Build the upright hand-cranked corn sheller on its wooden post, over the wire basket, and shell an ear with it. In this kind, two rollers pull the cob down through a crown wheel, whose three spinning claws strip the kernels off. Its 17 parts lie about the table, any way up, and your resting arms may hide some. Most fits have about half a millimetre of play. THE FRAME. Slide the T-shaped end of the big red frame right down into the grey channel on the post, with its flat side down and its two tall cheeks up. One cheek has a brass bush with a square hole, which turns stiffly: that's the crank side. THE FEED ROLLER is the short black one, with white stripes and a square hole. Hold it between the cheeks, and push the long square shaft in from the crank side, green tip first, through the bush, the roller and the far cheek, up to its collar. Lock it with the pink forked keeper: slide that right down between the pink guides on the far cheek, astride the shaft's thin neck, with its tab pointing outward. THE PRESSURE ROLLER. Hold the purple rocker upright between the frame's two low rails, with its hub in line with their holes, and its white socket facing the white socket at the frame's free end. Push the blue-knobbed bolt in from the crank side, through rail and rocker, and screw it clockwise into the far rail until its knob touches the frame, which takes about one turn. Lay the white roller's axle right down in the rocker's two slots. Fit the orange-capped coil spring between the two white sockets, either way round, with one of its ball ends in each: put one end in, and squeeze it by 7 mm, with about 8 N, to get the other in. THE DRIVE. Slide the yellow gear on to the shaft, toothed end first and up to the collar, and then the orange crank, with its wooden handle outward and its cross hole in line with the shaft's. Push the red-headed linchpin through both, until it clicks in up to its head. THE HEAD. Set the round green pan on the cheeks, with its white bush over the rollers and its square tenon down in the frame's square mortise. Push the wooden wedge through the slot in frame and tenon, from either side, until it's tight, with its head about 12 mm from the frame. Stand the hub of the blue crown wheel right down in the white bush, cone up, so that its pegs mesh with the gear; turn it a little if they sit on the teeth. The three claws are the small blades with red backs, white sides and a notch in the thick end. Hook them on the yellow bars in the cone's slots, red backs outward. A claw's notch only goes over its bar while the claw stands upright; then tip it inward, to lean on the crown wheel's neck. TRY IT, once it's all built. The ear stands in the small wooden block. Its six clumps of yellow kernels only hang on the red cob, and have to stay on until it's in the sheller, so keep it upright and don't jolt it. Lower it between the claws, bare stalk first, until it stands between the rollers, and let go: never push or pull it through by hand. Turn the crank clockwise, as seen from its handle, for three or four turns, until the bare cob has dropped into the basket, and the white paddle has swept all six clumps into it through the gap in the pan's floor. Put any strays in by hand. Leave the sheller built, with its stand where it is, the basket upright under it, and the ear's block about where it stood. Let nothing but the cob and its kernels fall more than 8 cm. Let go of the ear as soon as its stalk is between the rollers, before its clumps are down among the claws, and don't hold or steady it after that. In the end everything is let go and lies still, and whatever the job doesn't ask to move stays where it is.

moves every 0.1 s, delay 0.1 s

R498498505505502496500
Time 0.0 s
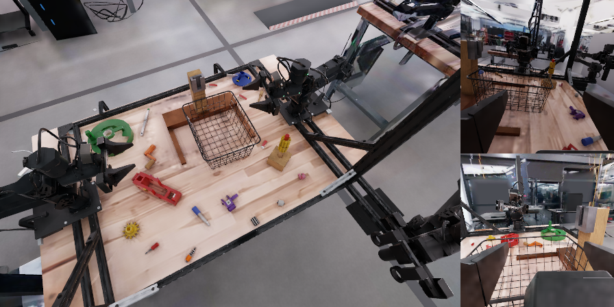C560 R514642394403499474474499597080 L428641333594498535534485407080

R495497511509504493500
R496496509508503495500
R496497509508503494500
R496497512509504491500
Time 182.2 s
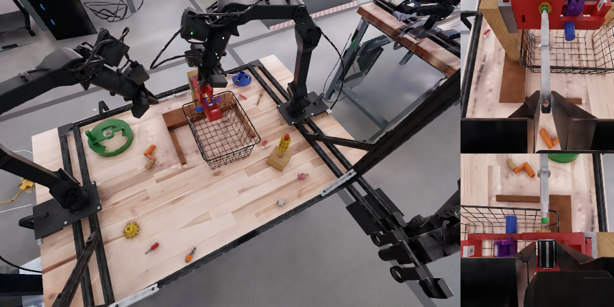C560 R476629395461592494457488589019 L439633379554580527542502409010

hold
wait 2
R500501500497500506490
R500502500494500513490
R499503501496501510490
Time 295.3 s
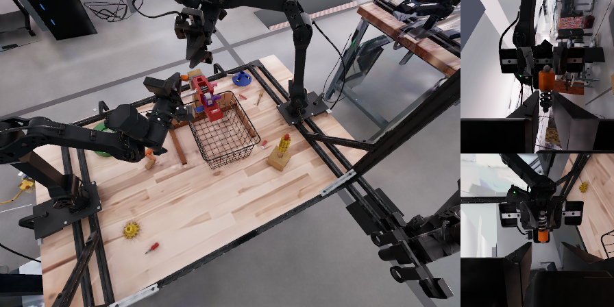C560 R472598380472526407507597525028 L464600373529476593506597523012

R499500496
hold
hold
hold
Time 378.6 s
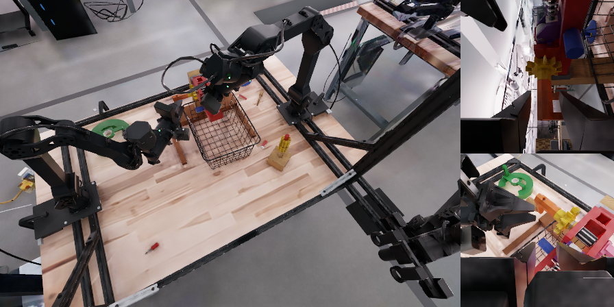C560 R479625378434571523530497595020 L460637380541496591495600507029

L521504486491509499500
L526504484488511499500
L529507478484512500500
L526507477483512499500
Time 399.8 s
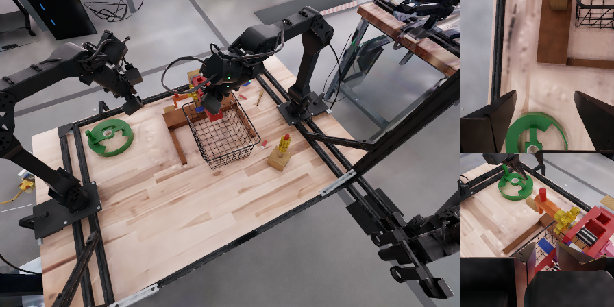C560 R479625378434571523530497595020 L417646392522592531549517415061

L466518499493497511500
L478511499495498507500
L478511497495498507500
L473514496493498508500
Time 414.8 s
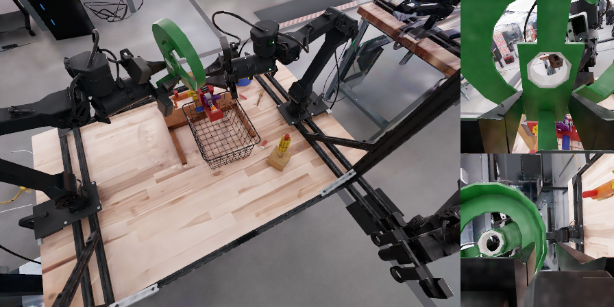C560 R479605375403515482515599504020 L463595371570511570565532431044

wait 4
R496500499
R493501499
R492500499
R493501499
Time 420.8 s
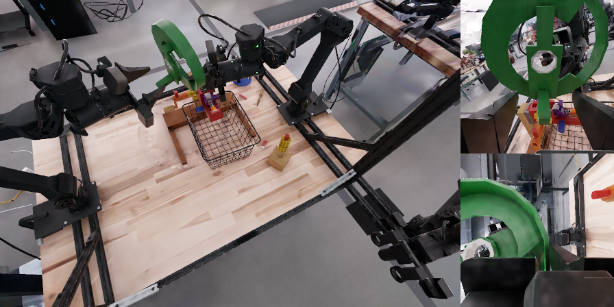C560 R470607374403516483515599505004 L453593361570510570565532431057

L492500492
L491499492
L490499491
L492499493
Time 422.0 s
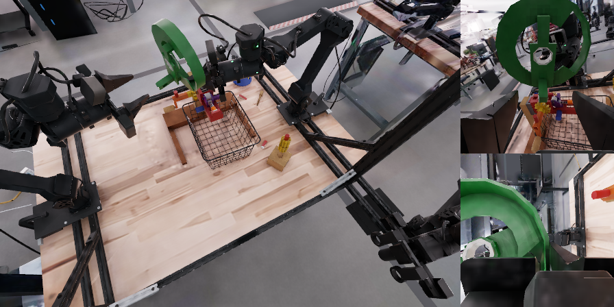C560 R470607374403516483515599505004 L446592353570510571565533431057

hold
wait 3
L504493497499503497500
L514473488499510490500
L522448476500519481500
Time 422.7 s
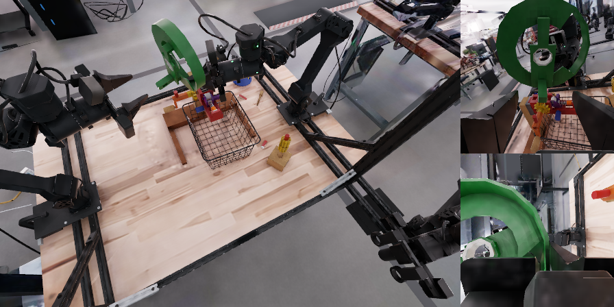C560 R470606374403516483515599505004 L446590352572509569564530429057

L522431466501526475500
L517426462503527475500
L509435464504524479500
L503457475504516486500
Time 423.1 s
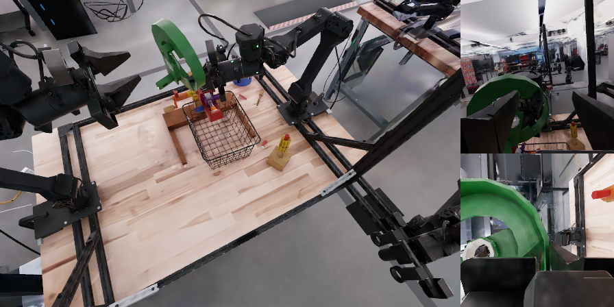C560 R470606374403516483515599505004 L454565339589482541544514411057

L501482488502507494500
L501496498
hold
hold
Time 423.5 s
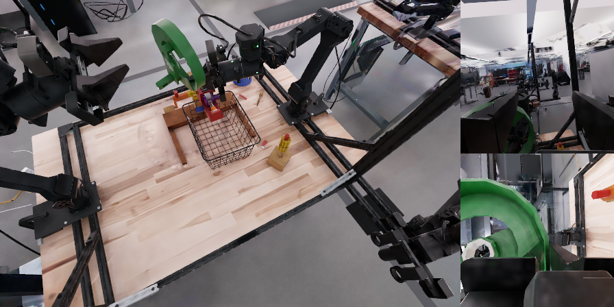C560 R470606374403516483515599505004 L455557335591473532536513408057

hold
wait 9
L500498502
L502490509501500499500
L505481520502499497500
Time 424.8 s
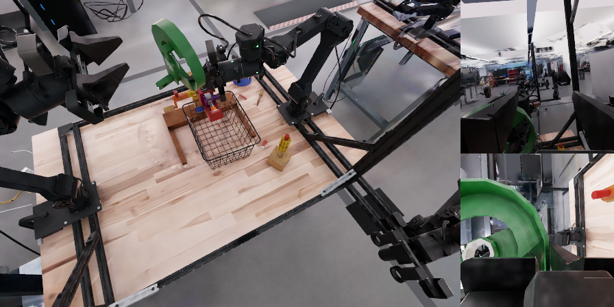C560 R470607374403516483515599505004 L455556336591473532536513408057

L506473530503499496500
L506467540504498496500
L502463548505498496500
L498464556506498497500
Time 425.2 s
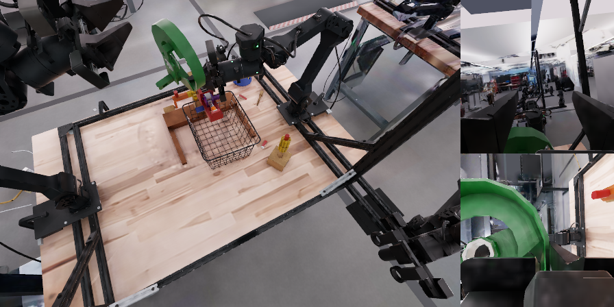C560 R470607374403516483515599505004 L458547347589468533539514409057

L491466562507497498500
L484470564508497500500
L476475564509497501500
L470482562508497503500
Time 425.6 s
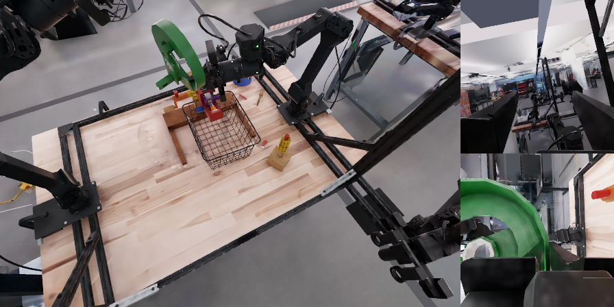C560 R470607374403516483515599505004 L455533372586462533543521412057

L466489557507497505500
L463492548506497505500
L466496539505497505500
L473499529503498504500
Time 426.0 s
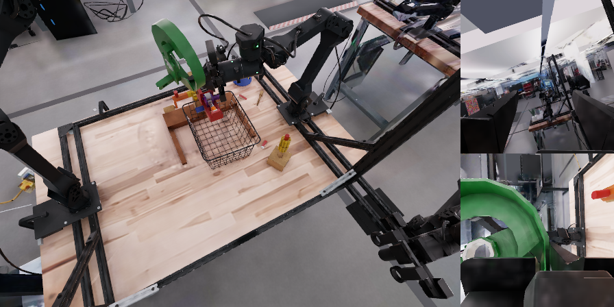C560 R470607374403516483515599505004 L441528395587463533545532416057

L483500515502499502500
L493500505
hold
hold
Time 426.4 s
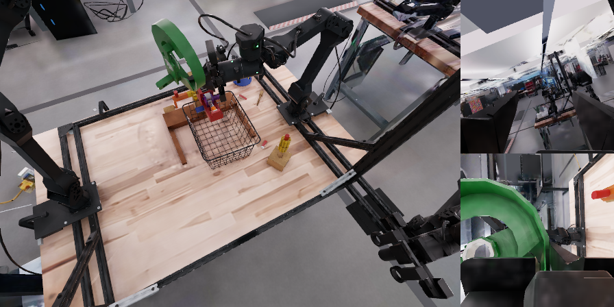C560 R470607374403516483515599505004 L433528403588465533545536418057

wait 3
L501504503
L508518512498502502500
L515536523495505504500
L522555532494507505500
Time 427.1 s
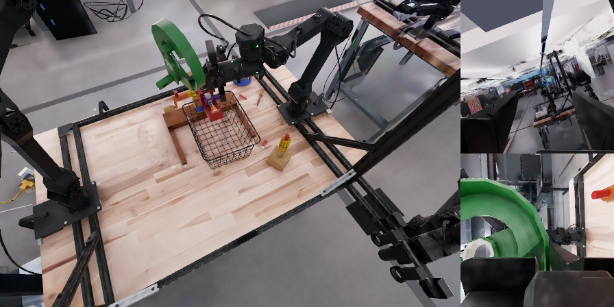C560 R470607374403516483515599505004 L435532406589467532543535417057

L526573535492509505500
L528589533491510506500
L530602526490512507500
L528610517489513508500
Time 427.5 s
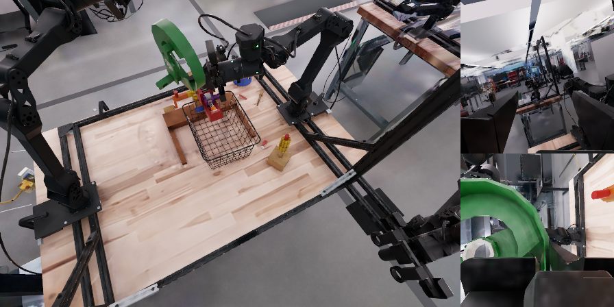C560 R470607374403516483515599505004 L445563419595478524529527408057

L524613505488513507500
L518612493489513507500
L512606482489512506500
L508595473490512506500
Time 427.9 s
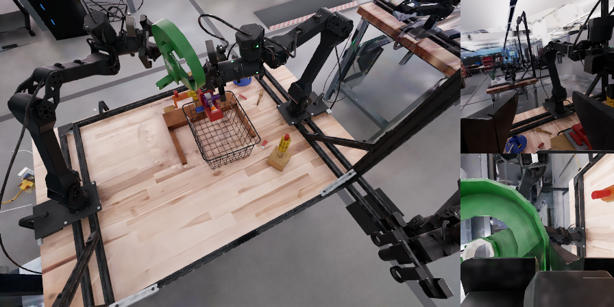C560 R470607374403516483515599505004 L454608419599489509510514402057

L504582469491511505500
L501564471493509504500
L499546475495506503500
L499527484497504502500
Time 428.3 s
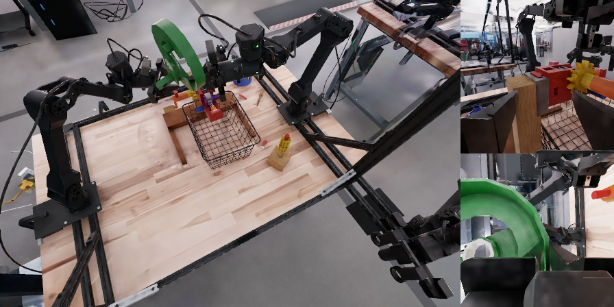C560 R470607374403516483515599505004 L456638407600496496496502400057

L499511494
L499502499
hold
hold
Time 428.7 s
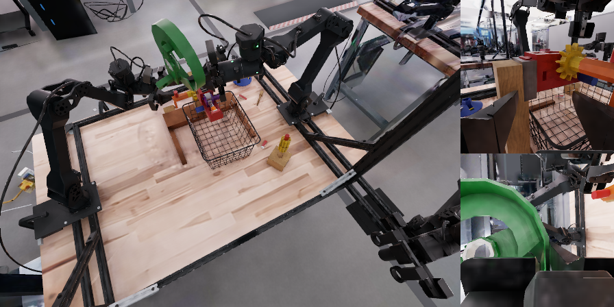C560 R470607374403516483515599505004 L455643404600497493493501400057

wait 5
R498500502504500499497
R495501504509500498497
R492500506513499497497
R490501509517499495497
R490501511520498494497
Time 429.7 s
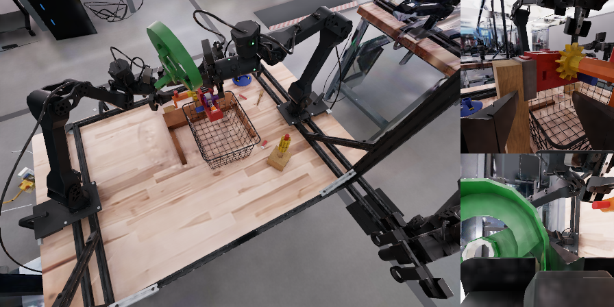C560 R469607375403519484517597515004 L455643404600497493493501400057

R490502513523497493497
R490503516524496492497
R491503518526495490497
R494502520527494489497
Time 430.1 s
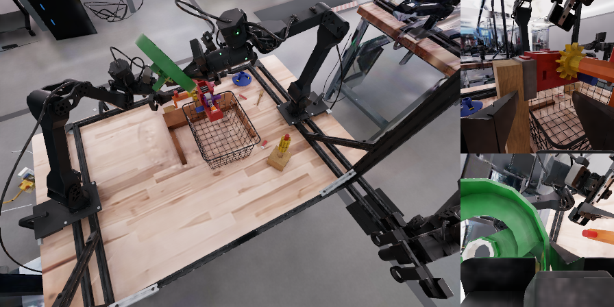C560 R464608382407535488526584548004 L455643404600497493493501400057

R496502522527493488497
R499502524526491488497
R502502526525489487497
R504503526524489486497
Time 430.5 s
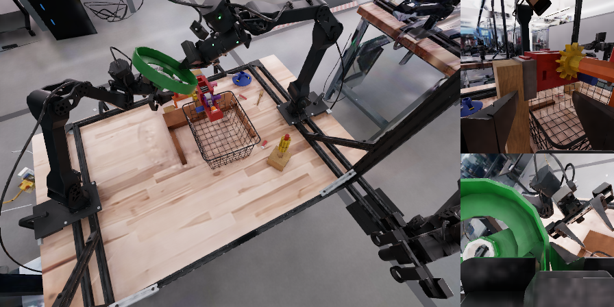C560 R463609390414551493530560574004 L455643404600497493493501400057

R507503526522488486497
R510502524520487486497
R513501523518486487497
R515500522516486487497
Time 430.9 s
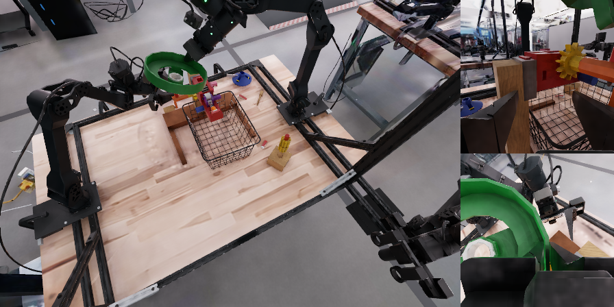C560 R466610401429570497522526594004 L455643404600497493493501400057

R515502520514487488497
R516502517512488489497
R515501514509489490497
R513499512507490491497
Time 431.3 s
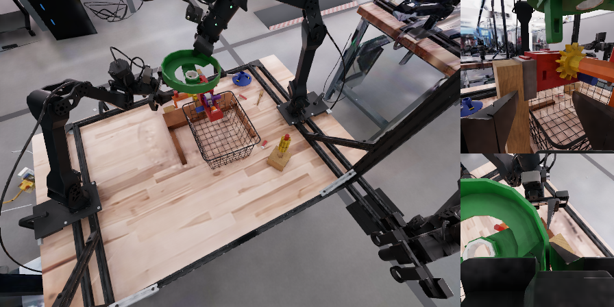C560 R471610409440580499508507599004 L455643404600497493493501400057

R512499509505492493497
R509500506504494495497
R505500503502496497497
hold
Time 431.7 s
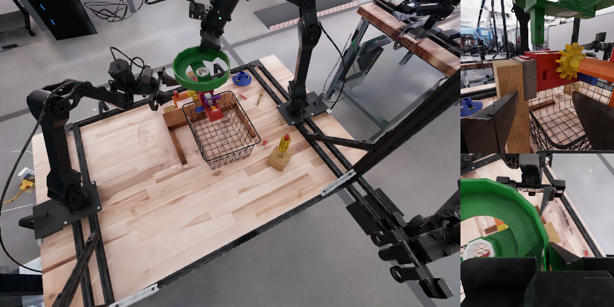C560 R476609413449586499496499600004 L455643404600497493493501400057

hold
hold
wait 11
R500502500
R500504499
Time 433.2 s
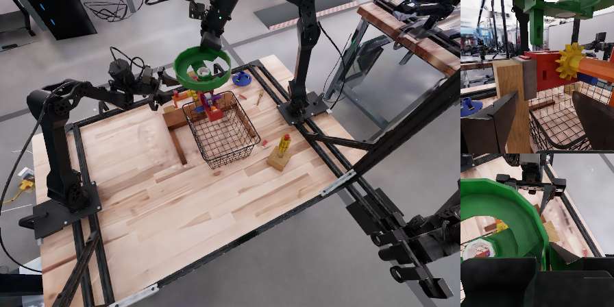C560 R477609413450586498496499600004 L455643404600497493493501400057

R500505498
R499504499
R499505498
R500504499
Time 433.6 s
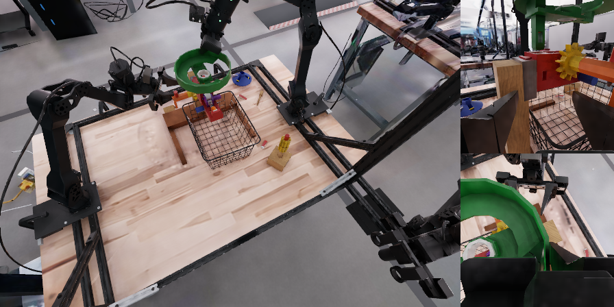C560 R477611413450587498495499600004 L455643404600497493493501400057

hold
hold
hold
hold
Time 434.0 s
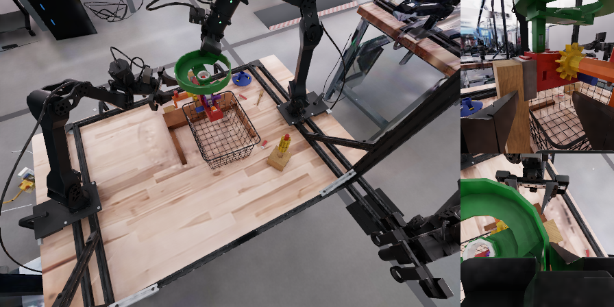C560 R477612412450586498495499600004 L455643404600497493493501400057

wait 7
R500499501
hold
hold
hold
hold
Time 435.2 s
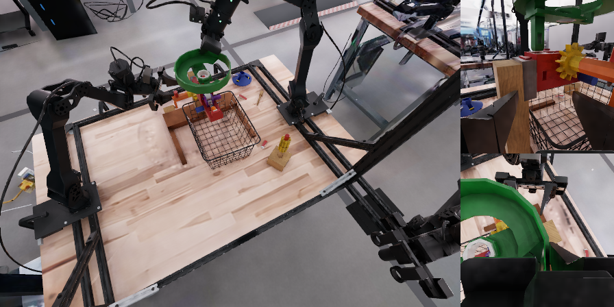C560 R477612413449586498496499600004 L455643404600497493493501400057

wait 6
R500502500
R500504500
R500505500
R500503500
R500504500
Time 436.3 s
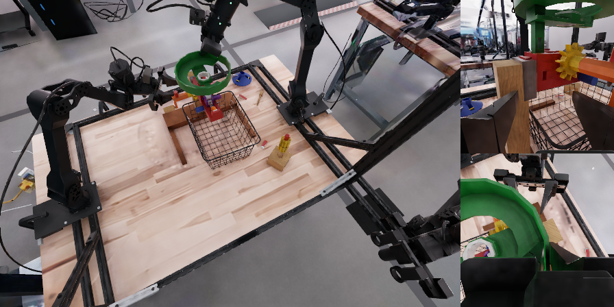C560 R477613413450587498496499600004 L455643404600497493493501400057

R499504500
R499505500
R500503500
R500502499
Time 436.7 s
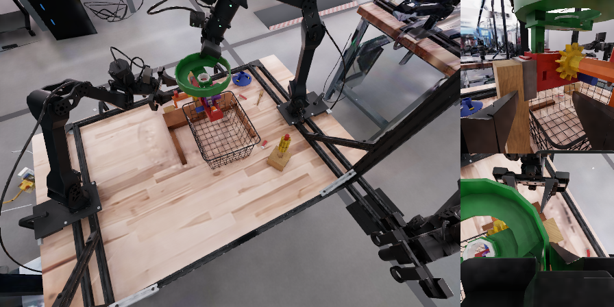C560 R476615413450587499496499600004 L455643404600497493493501400057

hold
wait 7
R500504500
R500508501
R500509500
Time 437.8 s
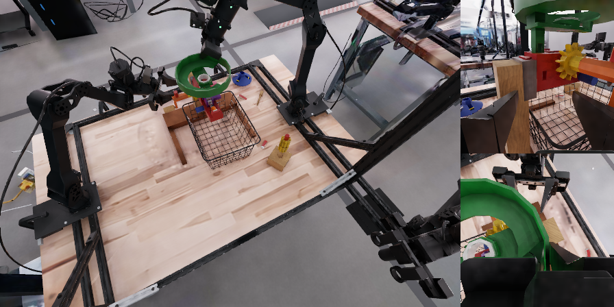C560 R476616413450586499496499600004 L455643404600497493493501400057

R500506500
R500504500
R500505500
R500507500
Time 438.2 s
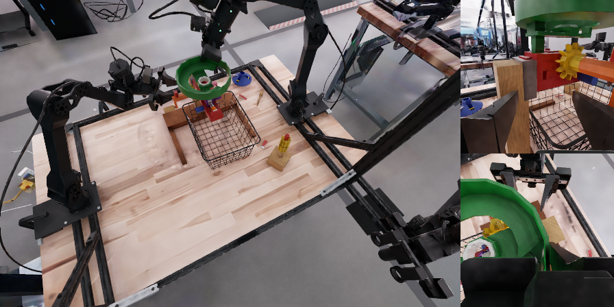C560 R476618413450586499496499600004 L455643404600497493493501400057

R500506500
R500505500
R500504500
R500505500
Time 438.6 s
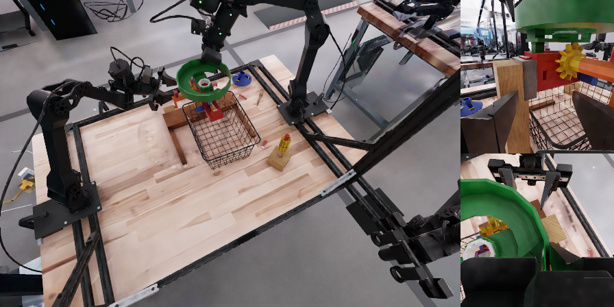C560 R476620413450586499496499600004 L455643404600497493493501400057

R500506500
R500505500
R500505500
R500504499
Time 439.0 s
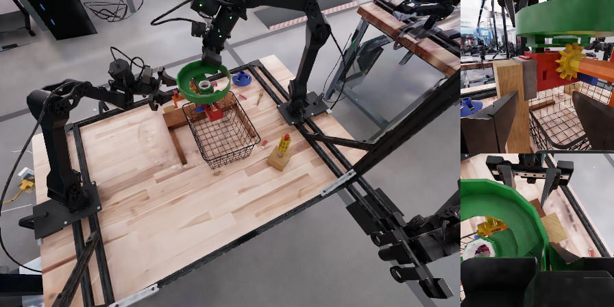C560 R476622413450586499496499600004 L455643404600497493493501400057

R500504500
R500505500
R500506500
R500504500
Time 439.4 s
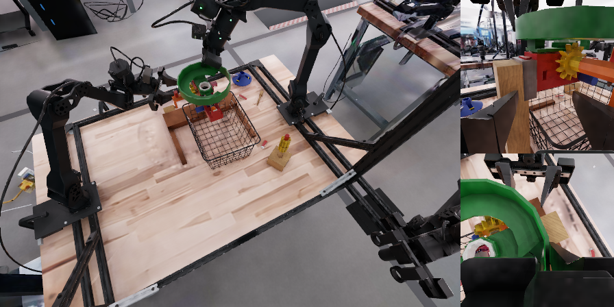C560 R476624413450586499496499600004 L455643404600497493493501400057

R500503500
R500502500
R500502499
R500502500
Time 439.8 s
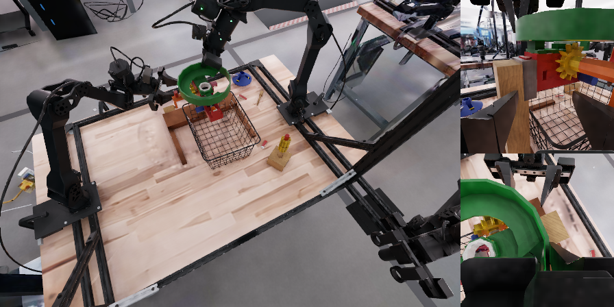C560 R476624413449586499496499600004 L455643404600497493493501400057

hold
R500503500
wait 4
R500500500500499500514
R500500499500499500509
R500500500500500500506
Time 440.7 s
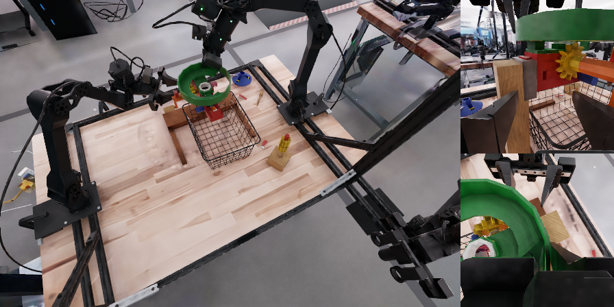C560 R476625412449586498495500600010 L455643404600497493493501400057

hold
R500498500
hold
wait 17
R503495500500500500512
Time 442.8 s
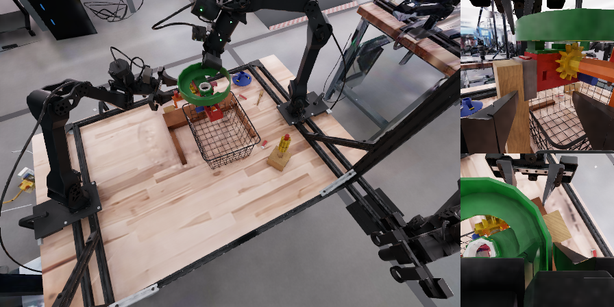C560 R476625412449586498495499600013 L455643404600497493493501400057

R506490500500500500512
R508486500500500500508
R508486501
R508487501
